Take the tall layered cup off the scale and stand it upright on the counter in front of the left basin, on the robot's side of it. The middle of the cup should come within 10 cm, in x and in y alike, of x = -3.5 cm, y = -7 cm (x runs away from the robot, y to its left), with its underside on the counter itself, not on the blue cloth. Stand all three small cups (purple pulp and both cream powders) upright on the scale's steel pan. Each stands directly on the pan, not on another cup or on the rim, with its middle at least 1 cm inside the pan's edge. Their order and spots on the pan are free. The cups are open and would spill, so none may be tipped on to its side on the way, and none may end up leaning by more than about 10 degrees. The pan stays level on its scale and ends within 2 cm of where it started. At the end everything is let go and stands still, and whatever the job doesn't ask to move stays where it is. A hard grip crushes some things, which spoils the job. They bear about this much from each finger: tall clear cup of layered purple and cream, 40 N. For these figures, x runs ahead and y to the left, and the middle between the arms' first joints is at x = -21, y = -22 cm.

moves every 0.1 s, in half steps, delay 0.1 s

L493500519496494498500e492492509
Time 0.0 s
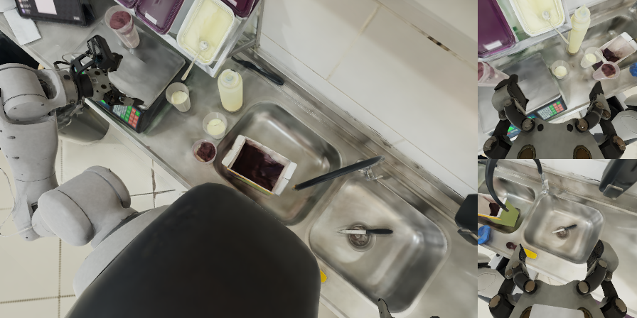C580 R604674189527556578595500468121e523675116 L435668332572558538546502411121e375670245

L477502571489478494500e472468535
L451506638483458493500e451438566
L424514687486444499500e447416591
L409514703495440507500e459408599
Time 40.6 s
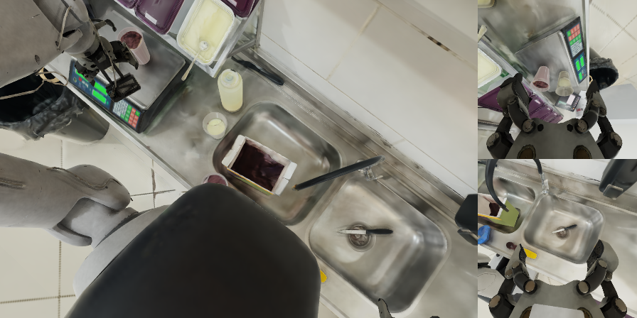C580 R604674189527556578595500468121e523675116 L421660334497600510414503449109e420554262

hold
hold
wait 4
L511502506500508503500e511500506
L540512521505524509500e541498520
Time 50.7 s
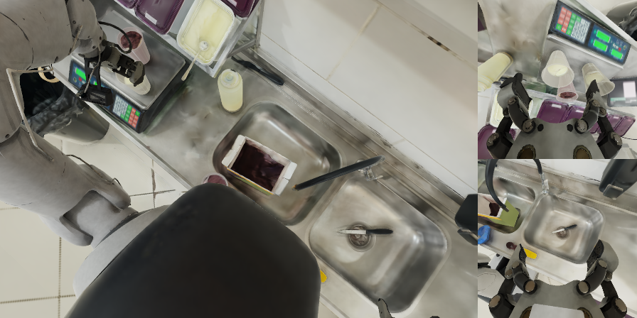C580 R604674189527556578595500468121e523675116 L421670339500600504403499525109e430557274

hold
hold
hold
hold
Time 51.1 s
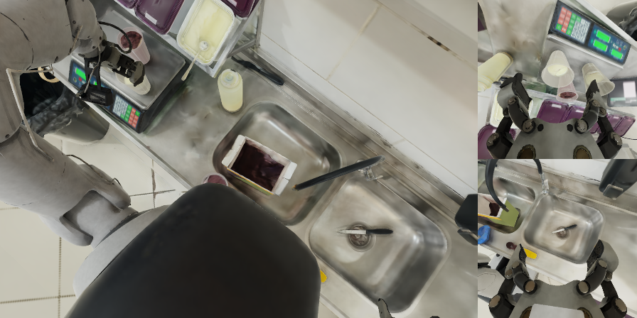C580 R604674189527556578595500468121e523675116 L421670339500600504403499525109e430557274

hold
hold
hold
hold
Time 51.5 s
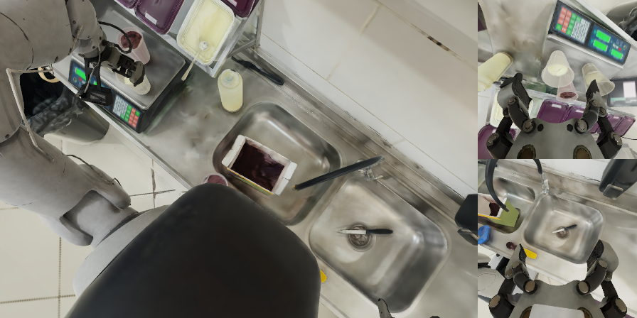C580 R604674189527556578595500468121e523675116 L421670339500600504403499525109e430557274

done
